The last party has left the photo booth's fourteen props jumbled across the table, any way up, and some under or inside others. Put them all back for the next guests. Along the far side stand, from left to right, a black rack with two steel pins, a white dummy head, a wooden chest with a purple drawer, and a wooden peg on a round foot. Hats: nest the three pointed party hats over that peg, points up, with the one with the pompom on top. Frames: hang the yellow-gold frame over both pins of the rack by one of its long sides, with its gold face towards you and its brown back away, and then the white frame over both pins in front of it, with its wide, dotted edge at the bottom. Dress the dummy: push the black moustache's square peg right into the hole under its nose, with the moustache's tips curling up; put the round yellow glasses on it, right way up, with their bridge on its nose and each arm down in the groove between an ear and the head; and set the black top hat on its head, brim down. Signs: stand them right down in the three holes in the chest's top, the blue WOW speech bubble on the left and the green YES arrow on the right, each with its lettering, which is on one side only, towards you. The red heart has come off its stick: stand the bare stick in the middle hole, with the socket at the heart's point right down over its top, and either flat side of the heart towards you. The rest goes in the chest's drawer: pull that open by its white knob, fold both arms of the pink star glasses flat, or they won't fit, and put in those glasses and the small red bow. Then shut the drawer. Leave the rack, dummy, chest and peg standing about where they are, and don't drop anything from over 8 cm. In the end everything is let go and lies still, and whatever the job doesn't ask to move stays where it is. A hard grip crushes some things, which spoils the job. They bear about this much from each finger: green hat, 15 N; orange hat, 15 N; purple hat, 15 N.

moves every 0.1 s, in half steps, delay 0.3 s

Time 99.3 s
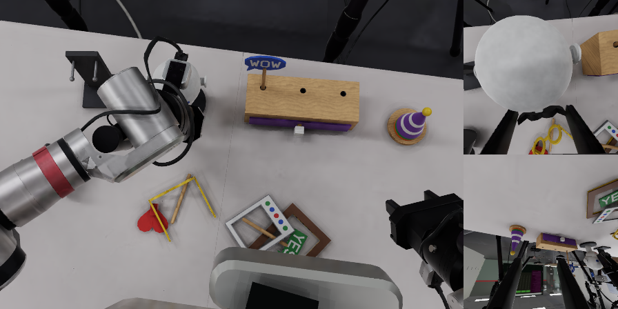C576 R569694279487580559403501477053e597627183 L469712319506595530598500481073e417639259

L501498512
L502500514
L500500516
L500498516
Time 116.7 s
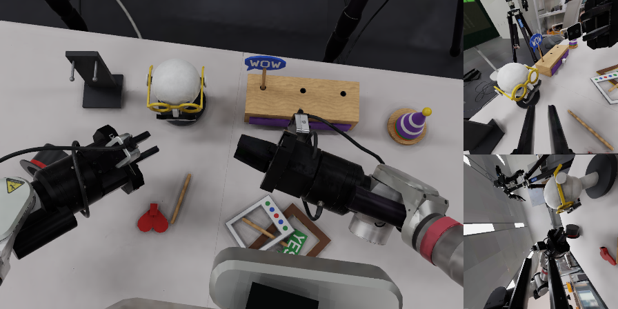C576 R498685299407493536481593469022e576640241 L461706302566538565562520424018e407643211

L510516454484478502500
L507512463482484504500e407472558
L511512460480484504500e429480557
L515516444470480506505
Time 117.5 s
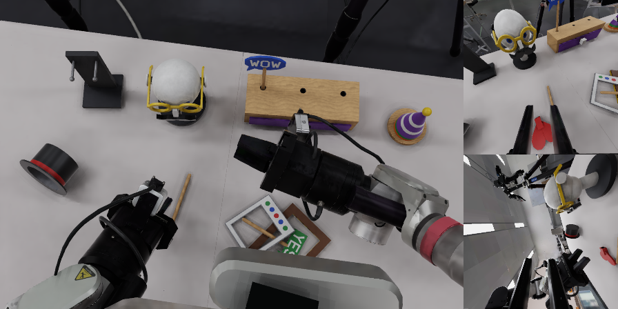C576 R498685299407493536481593469022e576640241 L463715279527567569591506458025e401639206

L514530514494498499500
L502520516
L501506506
hold
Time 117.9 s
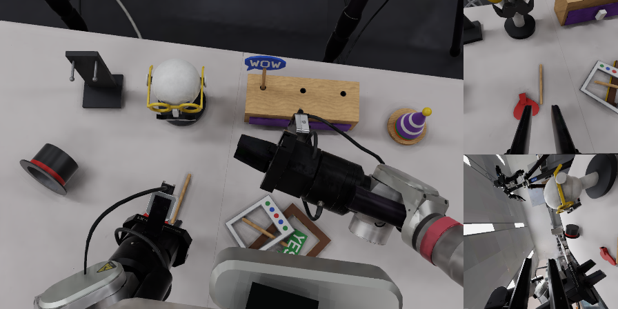C576 R498685299407493536481593469022e576640241 L466722273518581556595500469028e404642209

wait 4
L501508508
L504516514
L509530525
L512542531
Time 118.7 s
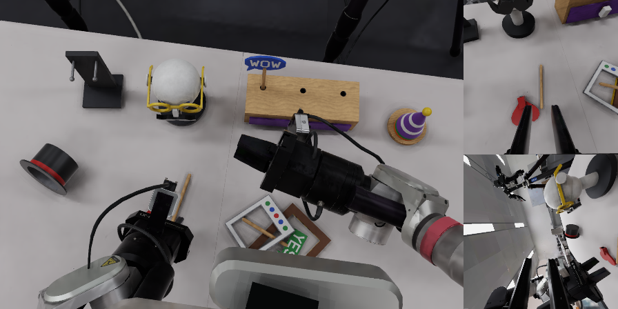C576 R498685299407493536481593469022e576640241 L467724274518581556595500469028e406643211

L507536527
L504528520
L503518512
L503510508
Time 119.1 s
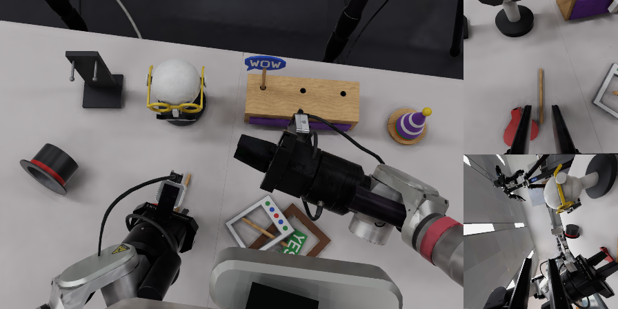C576 R498685299407493536481593469022e576640241 L469731280518581556595500469028e410646215

L500504504
hold
L500500500
hold
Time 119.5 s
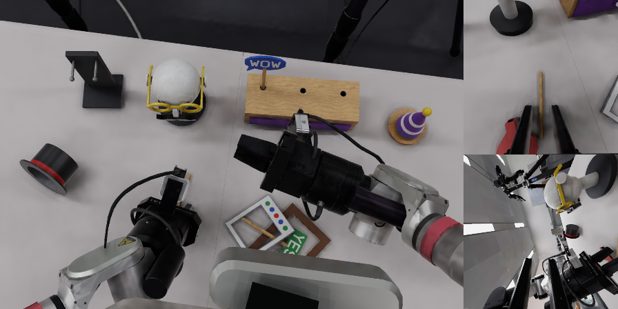C576 R498685299407493536481593469022e576640241 L470732282519580557595500469028e412647217

hold
hold
hold
hold
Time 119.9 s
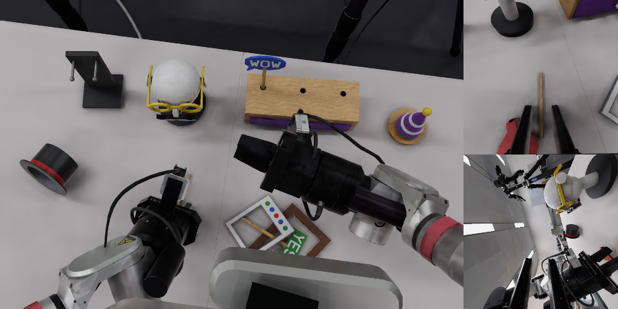C576 R498685299407493536481593469022e576640241 L469732282518581556595500470028e411647217

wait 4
L497492492
L494484487
L488470471
L487458463502502500500
L490466469
L491478477
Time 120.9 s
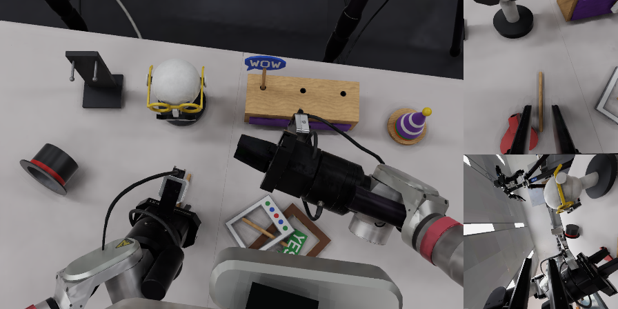C576 R498685299407493536481593469022e576640241 L469728279518581556595500470028e409645215

L495488491
L498498496
hold
hold
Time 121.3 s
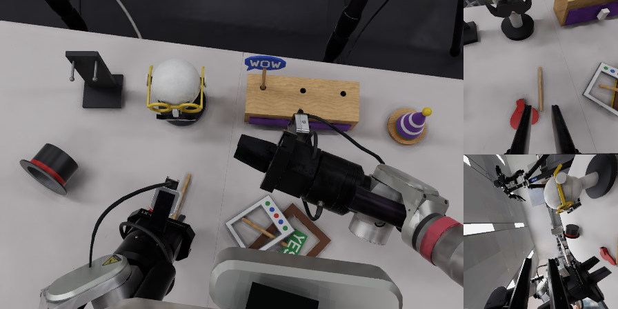C576 R498685299407493536481593469022e576640241 L467723274519580557595500469028e405643211

L499510504
L501518510
L507532521
L510544529
L505538528
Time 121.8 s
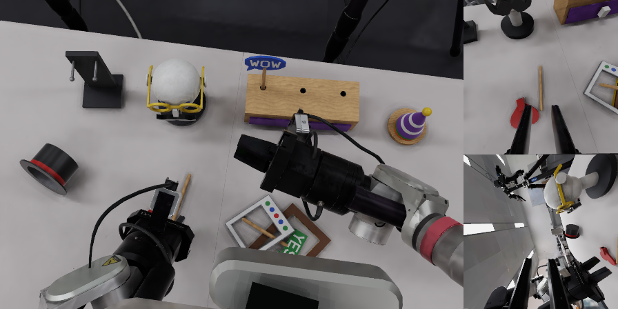C576 R498685299407493536481593469022e576640241 L467725275519580557595500468028e407644212

L505528522
L504516514
L501508508
L499504504
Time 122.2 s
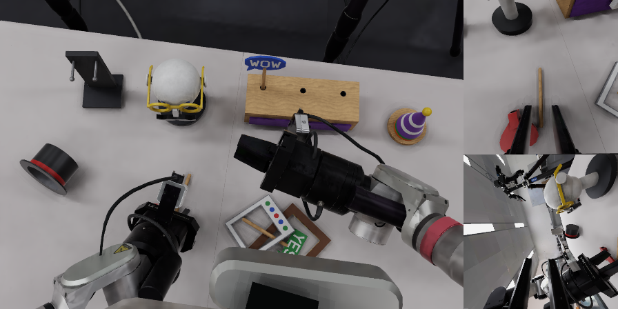C576 R498685299407493536481593469022e576640241 L469732280519580557595500468028e410646215

L496504500
L496504500498498500494
L496504500498498500494
L496504499498500502487
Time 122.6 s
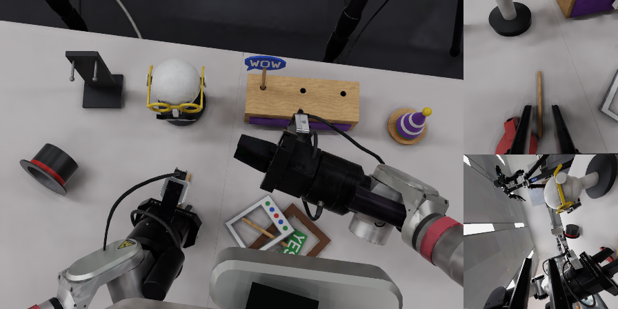C576 R498685299407493536481593469022e576640241 L470733281519580557595500468028e412647216

L498504496500500502487
L500504496500500500489
L500504496498500500492
L498504496498498500494
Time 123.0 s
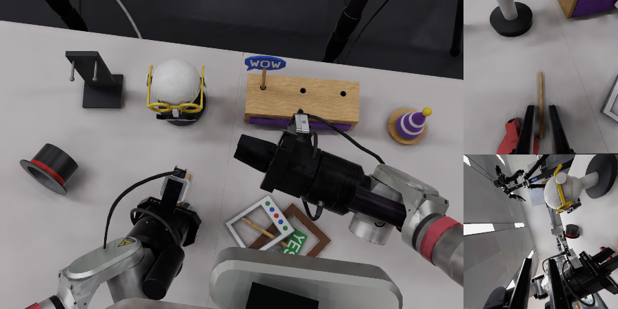C576 R498685299407493536481593469022e576640241 L469733282518580557595501469013e412647217

L498504496500500500495
L498504496
L498504496
L498504496498500500504
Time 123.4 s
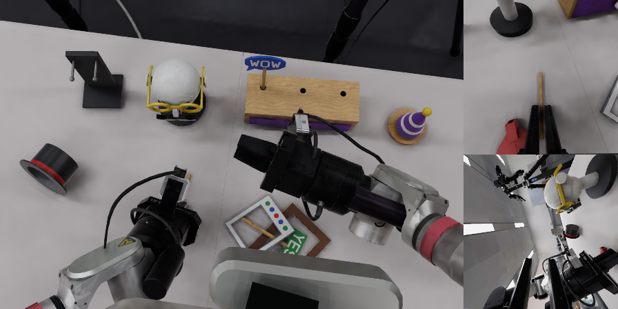C576 R498685299407493536481593469022e576640241 L470733282519580557595500469006e412647217

L498504496
L498504496
L498504496
L498504496
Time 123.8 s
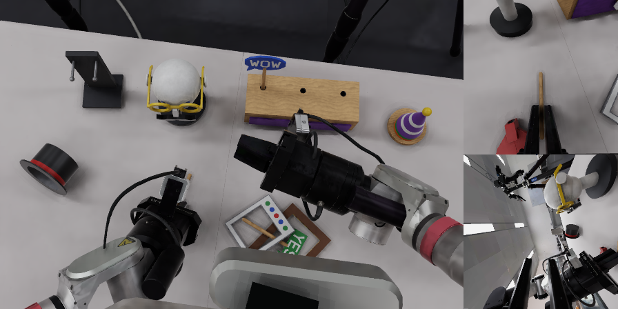C576 R498685299407493536481593469022e576640241 L470733282519580557595499469006e412647217

L498504496
L498504496
L498504496
R502500500 L498492496
R504502498 L498482496
R508502497502502500500 L504458500500500498500
R510502497502504500500 L508438503499500494500
R514502496500506500500 L530426510489498473500
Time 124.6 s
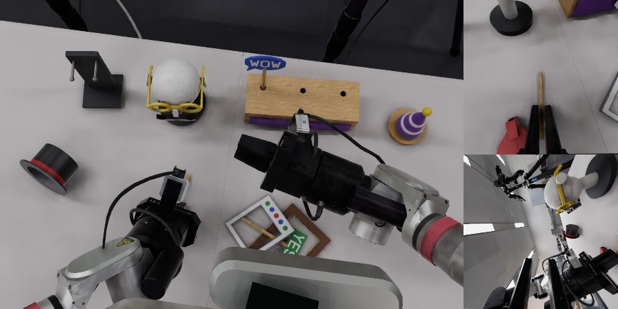C576 R498685299407493536481593469022e576640241 L469732281519581556595499469006e410646217

R516502496500506500500 L548424516478496456500
R520504496500508498500 L558422529477494446500
R522504495500510498500 L562426526474492441500
R525504493500510500500 L558432529474492441500
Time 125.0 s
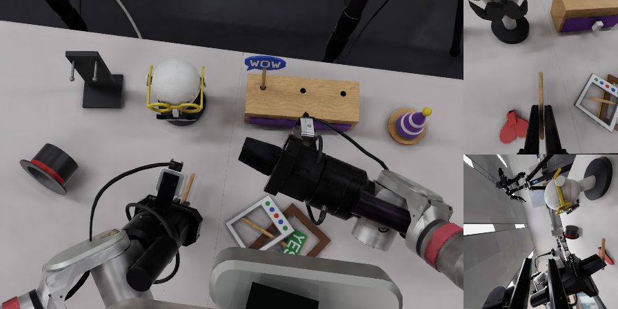C576 R500686298408493539480594471022e578640238 L475718281533582548594479472006e403642221

R527504493500510500500 L558436529474494441500
R531504492500512498500 L556442527473492443500
R535506490500514498500 L554444527471492445500
R535506490498514498500 L550450528472492451500
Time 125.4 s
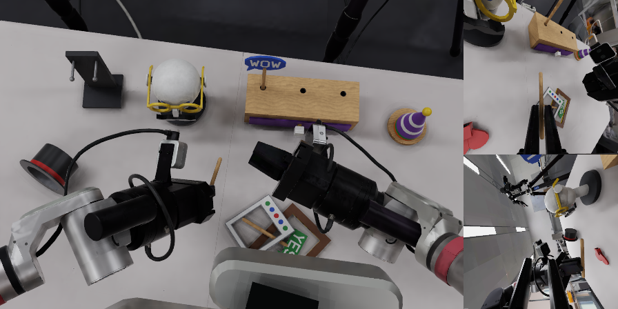C576 R505687296411494545479594472022e582640234 L489703286566567534574434487006e396636235

R535506490498514498500 L544456531473490459500
R537506489500512496500 L546454532471488459500
R537508487498512496500 L549450536468486456500
R535506490498514496500 L552446546460482453500
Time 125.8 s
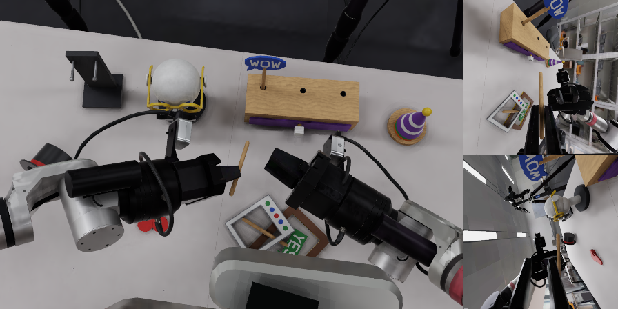C576 R513688294416495553478594474022e587640227 L500692291585545528543411511006e397629253

R535506490497514494500 L559444549452480452500
R537506489495514495500 L556448558448474454500
R537506489495514495500 L552454560444472457500
R535506490495512495500 L548466562443466463500
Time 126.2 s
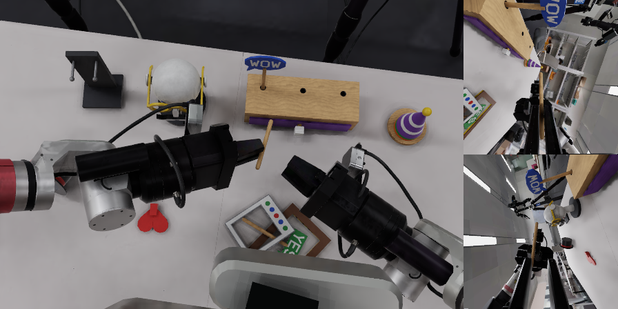C576 R521689291422500562480595475022e591638219 L512680302593520532502413550006e406626267

R535506490495512495500 L546478563444460469500
R535506490495512493500 L537498552449460476500
R535508488493512493500 L528510543454462484500
R531506490493512495500 L521518536458464489500
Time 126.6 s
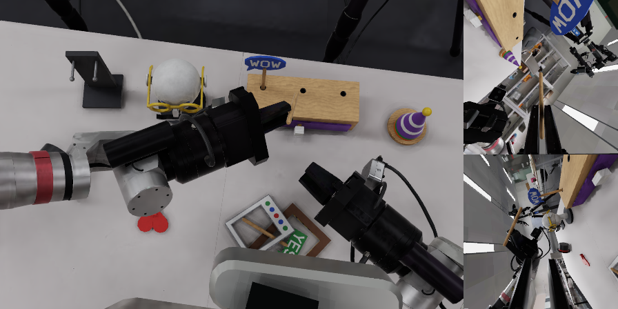C576 R527690289427505568481595474022e594636214 L521674314587514547469441575006e414632266

R529506490493510495500 L520522532461464491500
R525504493495508495500 L520532532459462497500
R523504493495508495500 L520540530460462501500
R519504494495508495500 L522548533456458502500
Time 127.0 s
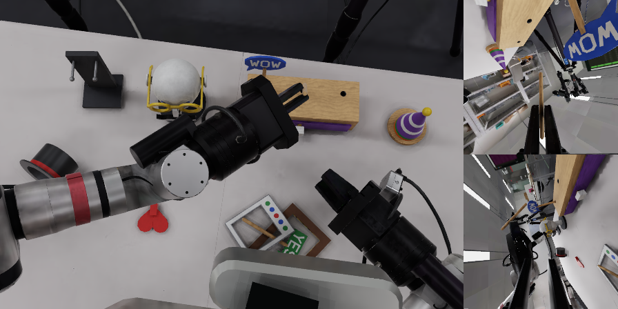C576 R534692287433511573484594471022e597634208 L525679323573525564443470576006e423640261

R520504496498506496500 L523556537452454502500
R516502496498504498500 L521554542460460503500
R512502497498504498500 L518552546468466502500
R508500497e498500484 L509536539484482502500
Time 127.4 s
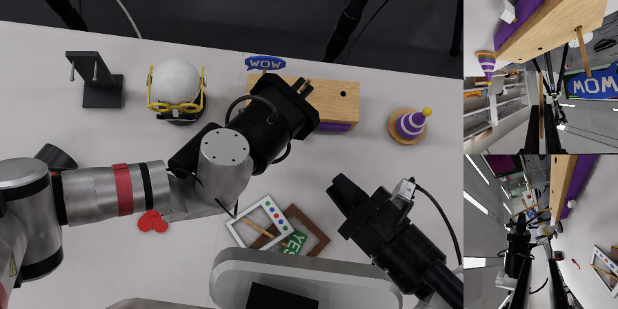C576 R538693285437516576486594469022e599632203 L529693330547553571418496558006e440639265

R506500499498502498500 L506520530
L500510516
L503498506
L504494501
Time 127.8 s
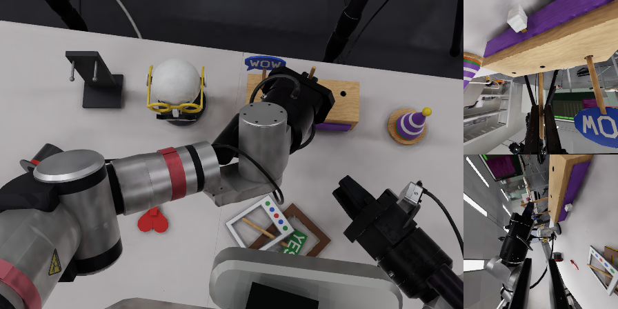C576 R540693285439518577487594468022e599632202 L530700337538561569412500548006e452637266

L504494501
L502496502
L502496500
hold
hold
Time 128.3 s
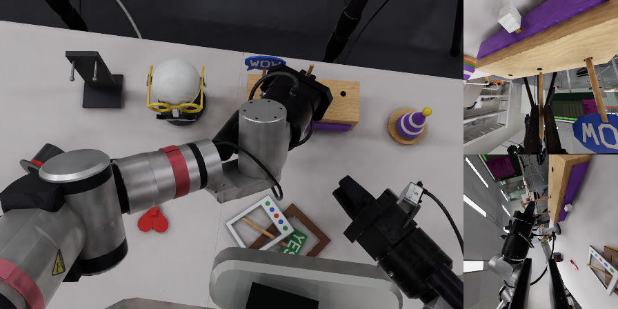C576 R540693285439518577487594468022e599632201 L530700337538561569412500548006e453637266

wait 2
L500502498500498500500
L499504494502494500500
L501508494
L500510496
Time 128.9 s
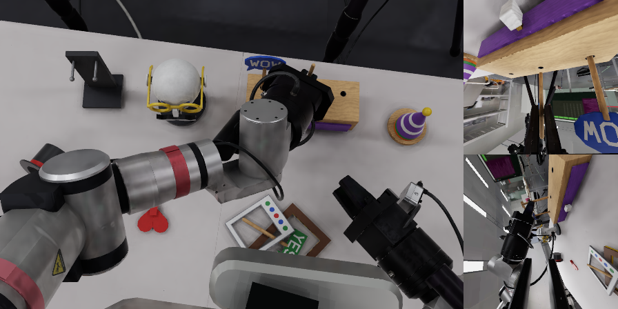C576 R540693285439518577487594468022e599632201 L530700338538561570412500548006e453637266

L500510500
L502510498
L500512498
L500514500
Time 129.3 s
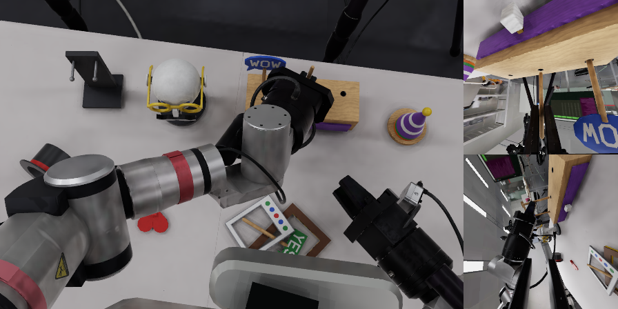C576 R540693285439518577487594468022e599632201 L531701337537560571411500546006e454637265

L500516500
L500518500e512494502
L500516500e511494505
L502512500
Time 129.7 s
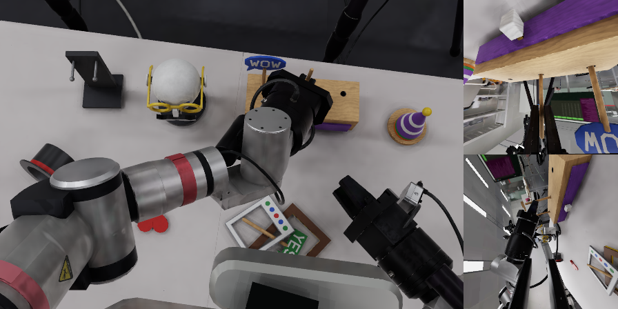C576 R540693285439518577487594468022e599632201 L530704337537560571411500546006e456637264

L502508498
hold
hold
hold
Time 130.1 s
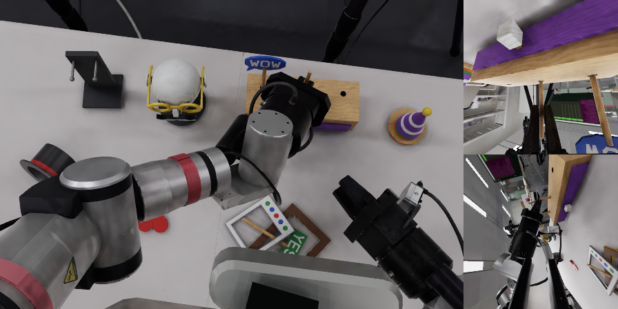C576 R540693285439518577487594468022e599632201 L530706337537560571411500546006e458637264

L502500498500500500520
L502500498500500500520
L500500500500500500512
hold
hold
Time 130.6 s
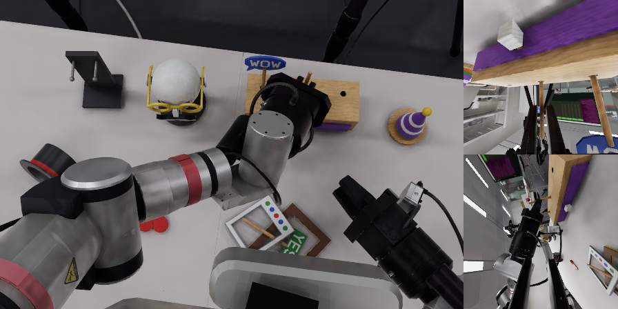C576 R540693285439518577487594468022e599632201 L531706337537560571411500546023e458637264

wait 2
L497494494
L495490489
L487482473
L479472464
L484476468
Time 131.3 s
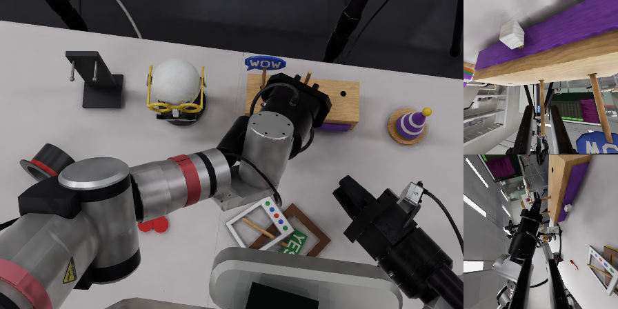C576 R540693285439518577487594468022e599632201 L530704335537560571411500546024e454638264

L489482477
L494492487
L498500496
hold
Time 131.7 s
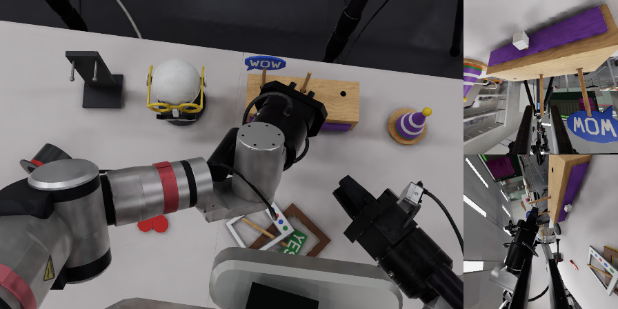C576 R540693285439518577487594468022e599632201 L527700330537560571411500546024e448639264

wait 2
L495500489501508490500
L489498475501514480500
L478498456500520468500
L477494444501528458500
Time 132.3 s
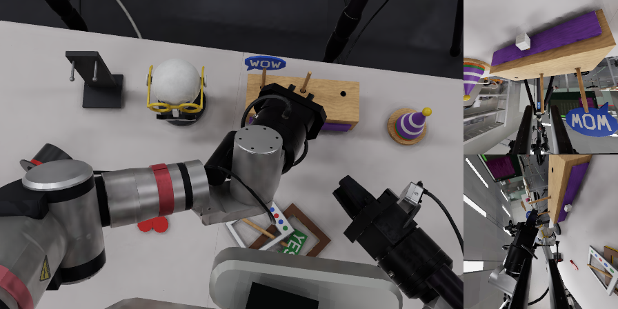C576 R540693285439518577487594468022e599632201 L527700328541558570412503548024e442641263

L469498449501526460500
L472500455500522466500
L473500463498518470500
L472504467497516474500
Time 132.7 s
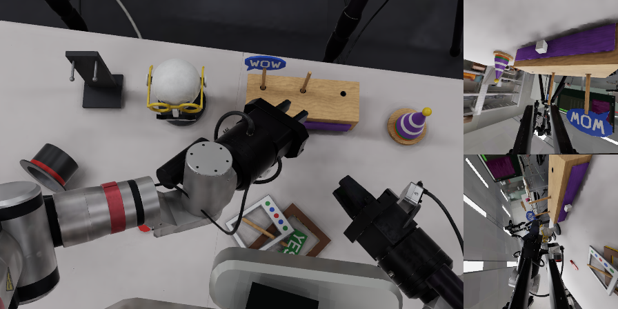C576 R540693285439518577487594468022e599632201 L523698318568542560427525564024e430645253

L461506461489520475505
L450506454485526474505
L428514453473534491500
L411524451459542509500
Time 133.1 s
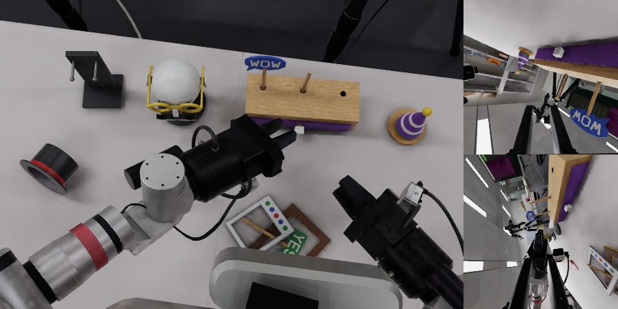C576 R540693285439518577487594468022e599632201 L518698308584528546446541574026e424649240

L410524461455540528500
L412526471453530542500
L415524478456518552500
L419524482457508556500e467422577
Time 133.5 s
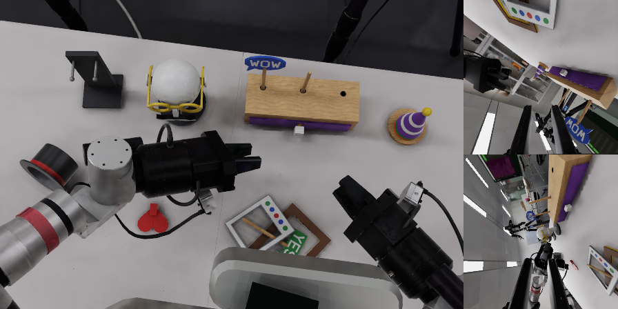C576 R540693285439518577487594468022e599632201 L501703298591540512463562569028e412642247

L428518485461500557505e486430566
L432516488463492559505
L433514492464486563500
L433516494464482565500
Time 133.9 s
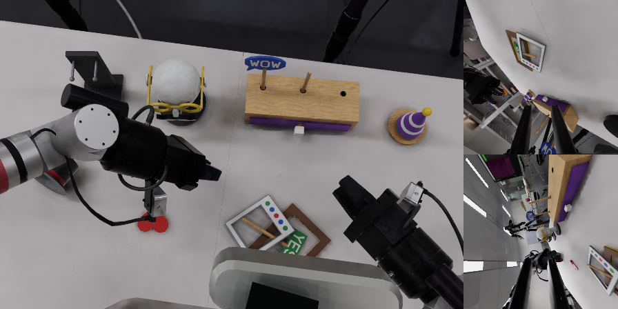C576 R540693285439518577487594468022e599632201 L482709293564575486436563545031e404624266

L435516496464482567500
L433518496464480569500
L441522493468480563500
L444528489471482556500
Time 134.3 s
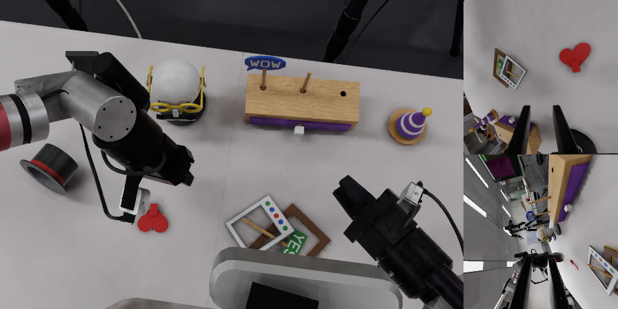C576 R540693285439518577487594468022e599632201 L468712291530590469410537521032e410617276

L470534484484490532500
L492538483495496511500
L496524486
L498508496
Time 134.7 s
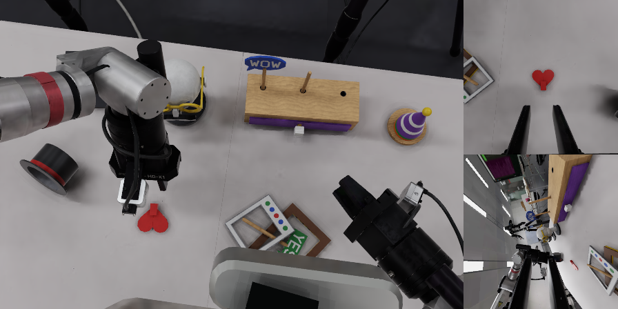C576 R540693285439518577487594468022e599632201 L458718288500588453400503505032e423619281

hold
hold
hold
hold
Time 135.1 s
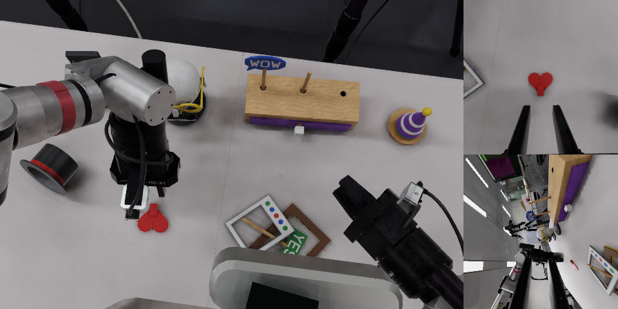C576 R540693285439518577487594468022e599632201 L457721286499588452400502504032e426622280

L503510496
L503518490
L499534480
L497546474500500504500
L497540476
L500530482
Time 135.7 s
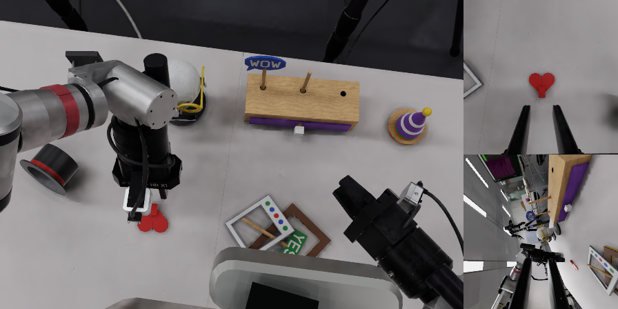C576 R540693285439518577487594468022e599632201 L457726284499588453400502505032e428624278

L499518490
L499510492
L498506498500500500468
L498502498500500500468
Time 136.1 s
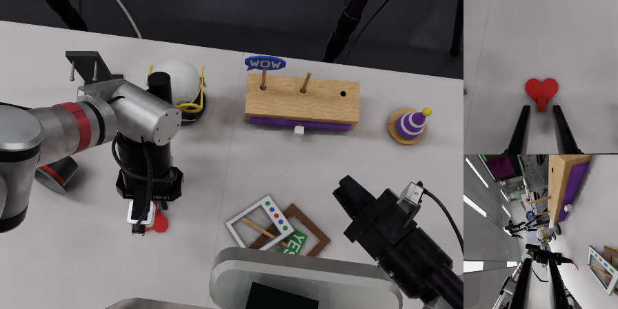C576 R540693285439518577487594468022e599632201 L457731281498588453400501505032e431628276

L500500498500500500482
L500500498500500500488
L498500500500500500488
L498500500500500500488
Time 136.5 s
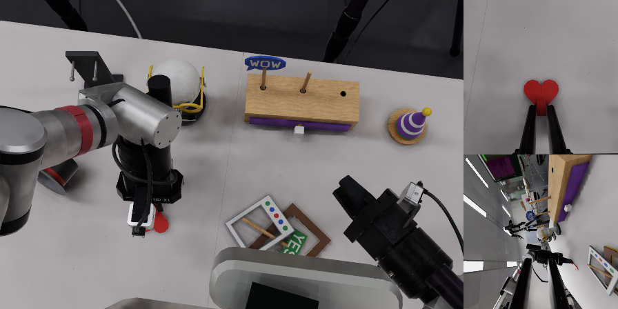C576 R540693285439518577487594468022e599632201 L457732281498588453400501505013e431628276

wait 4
R496500500501496496500 L500492500
R492500499505492493500 L500484500
R482498500510484485500 L502464502
R476498499511478478500 L504446501
R468494500517472472500 L540440513494482487490
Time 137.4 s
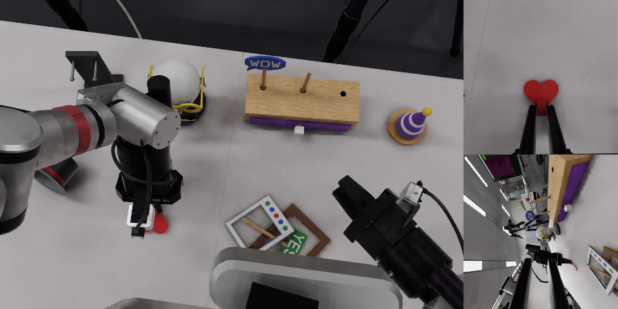C576 R539693285437518576489594469022e599631202 L457731280499588453400501504014e428627277

R463492497522466467500 L575440523491466475490
R465494492524464465500 L601454532488454467490
R470498488526464463500 L611468532485446462490
R470502486526466463505 L611470532485444462490
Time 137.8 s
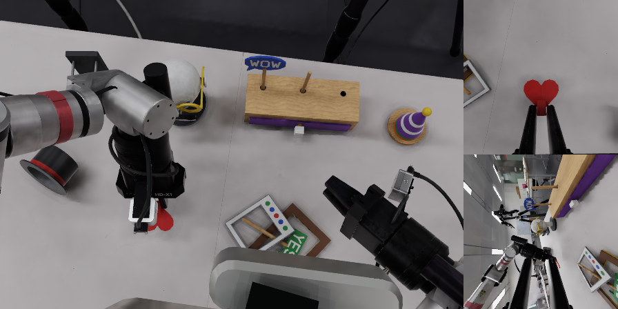C576 R532692284426524563518597484022e602629208 L468718283517585450402512487014e424623278

R470506488524468463505 L609466533485444462490
R466510500517478474500 L602460523485446462490e490538465
R461514513510486485500 L591454515485450464490e477538459
R467512512503494494500 L565464508491464473490
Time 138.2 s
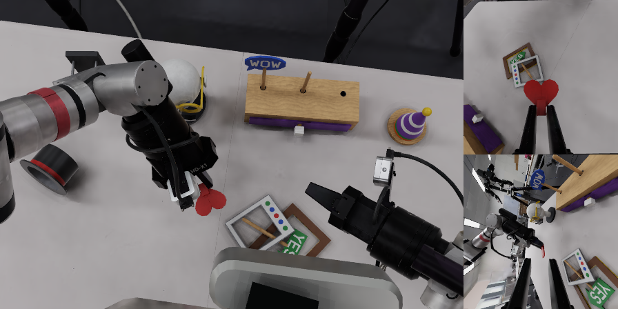C576 R526693282421534551543590505027e604627214 L489712289555571455419533452014e423627275

R479508511 L543474505494476483490
R491506505 L520486501497488492490
L506494501
hold
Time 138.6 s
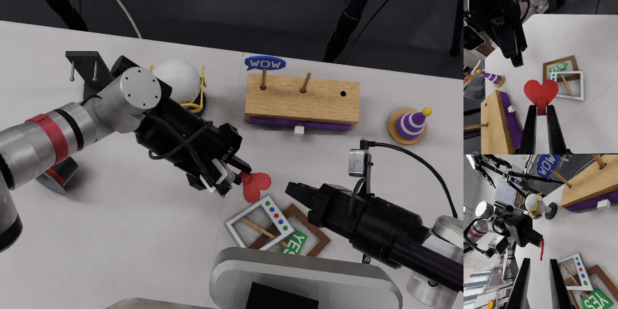C576 R520695284421538548548587511027e602627219 L503705292578555470443542429014e421632270

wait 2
R492506503
R487510508502498502500
R476514515
R467518522
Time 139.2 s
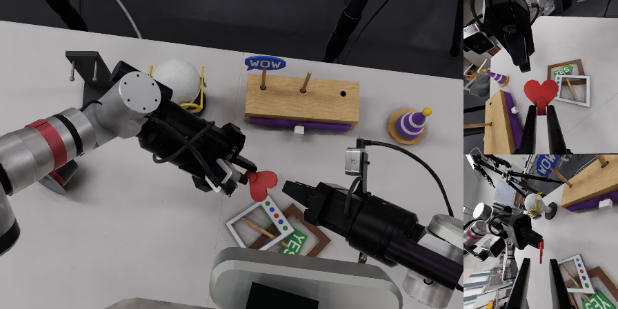C576 R519695284421538548548587511027e601629220 L504704292579554470444542428014e420633269

R466514520
R476512515
R485508508
R493504505
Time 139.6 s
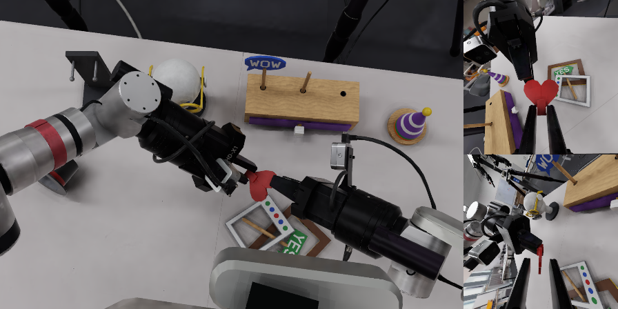C576 R513699288420537548547587513027e597633223 L504704292579554470445542428014e420633269

R496502502500500500473
R498500500500500500473
R500500500500500500487
hold
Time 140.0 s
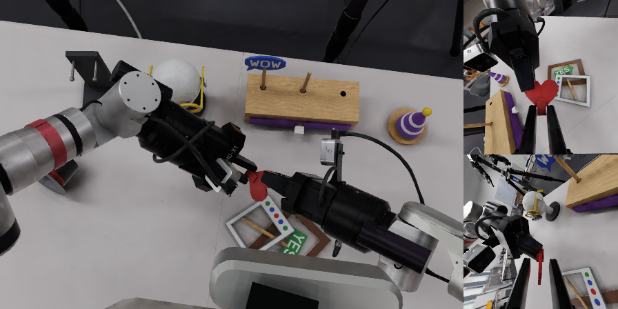C576 R511700289420537548547587513014e595634224 L504704292579554471445542428014e420633269

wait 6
L500500500500500500520
L500500500500500500520
L500500500500500500515
hold
